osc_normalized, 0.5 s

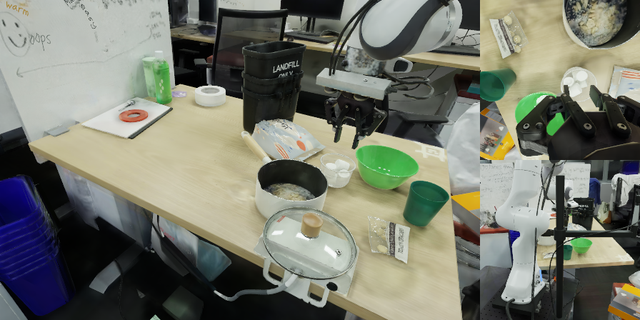R 563 -71 140, -2 0 -100, 98 19 -2, 42. Camera 255 516 465, 65 -53 -54, -62 -79 4

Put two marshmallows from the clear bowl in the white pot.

[0.042, -0.046, -0.069, 0.000, -0.024, -0.204, 0.03]
